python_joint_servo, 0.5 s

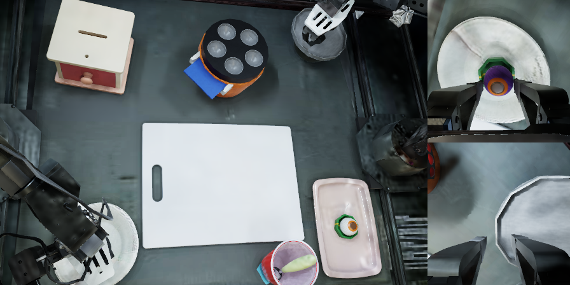R joints -50 3 21 3 66 -3, 256 -237 101, -3 3 -100, 67 -74 -4, 29. L joints -43 -3 41 1 52 108, -188 257 49, 0 -1 -100, 89 45 0, 39. Camera -249 213 854, 30 -24 -92, -7 -97 23
right.servo_j([-0.875, 0.048, 0.362, 0.061, 1.147, -0.059])
right.gripper.move(0.029)
left.servo_j([-0.752, -0.049, 0.716, 0.016, 0.901, 1.893])
left.gripper.move(0.039)

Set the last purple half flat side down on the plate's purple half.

right.servo_j([-0.846, 0.086, 0.414, 0.020, 1.052, -0.013])
right.gripper.move(0.028)
left.servo_j([-0.752, -0.028, 0.728, 0.016, 0.866, 1.893])
left.gripper.move(0.053)
